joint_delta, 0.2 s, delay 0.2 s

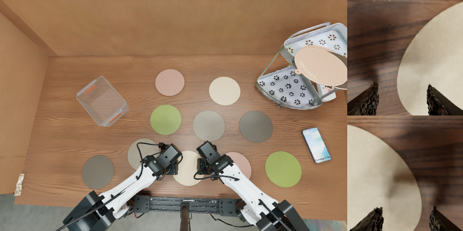R joints 37 83 37 -39 -11 39, 162 -90 27, -3 22 -98, -2 -98 -22, 43. L joints -45 86 39 -34 7 -46, 161 61 29, 1 -20 -98, 1 -98 20, 45. Camera 152 -10 945, 27 7 -96, 3 -100 -6

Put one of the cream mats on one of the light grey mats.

R511479495504512507498 L498503508506511496499
